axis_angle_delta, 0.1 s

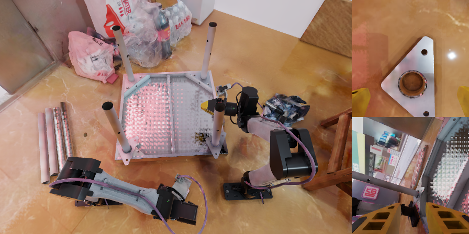R 311 -134 215, 21 97 -8, 36 -16 -92, 27. L -24 -5 64, 31 -20 -93, -54 -84 0, 94. Camera -145 4 900, 51 -2 -86, -4 -100 0

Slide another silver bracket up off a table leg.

right position: 0.0 0.0 0.0; rotation: 0.28 -0.03 0.96 0.1
left position: 2.3 -1.4 2.7; rotation: 0.03 -0.73 -0.68 10.1; gripper: 9.4
